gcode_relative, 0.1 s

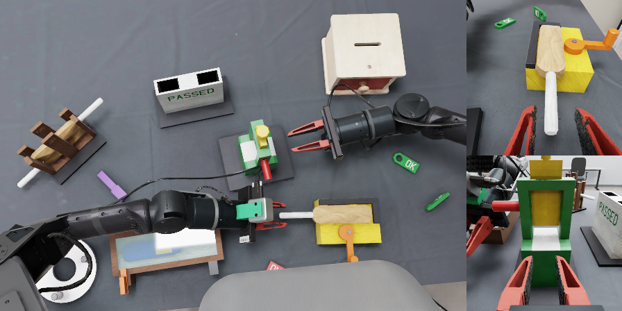R 405 -91 112, -9 98 -17, 100 9 0, 27. L 261 -37 79, -11 -91 -40, -99 10 5, 30. Camera 211 64 921, 22 -3 -98, -12 -99 0

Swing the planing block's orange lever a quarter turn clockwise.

T1 G91 G1 X0.0 Y0.0 Z0.0 A0.0 B0.0 C0.0 S26.7
T2 G91 G1 X0.1 Y0.3 Z0.3 A0.0 B0.0 C0.0 S29.9
